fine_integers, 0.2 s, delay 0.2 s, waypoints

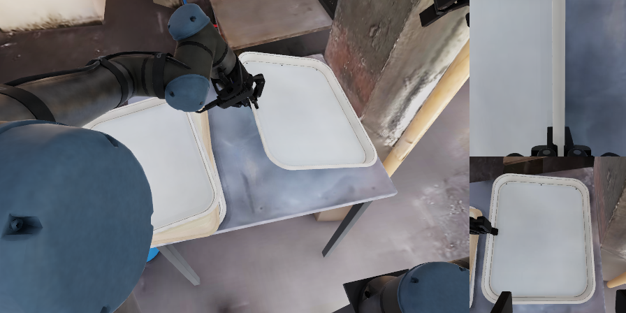R 349 -388 468, 50 19 -85, 4 -98 -20, 88. L 542 -124 170, 7 -42 -90, 3 91 -42, 7. Camera -2 -2 723, 57 -6 -82, -19 -98 -7
34944,-38832,46791,-28415,202,-7596,8760,54242,-12395,16993,232,29970,-6647,698

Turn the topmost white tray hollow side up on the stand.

34935,-38808,46758,-28509,37,-7604,8760,54486,-11682,14149,287,29763,-7738,0
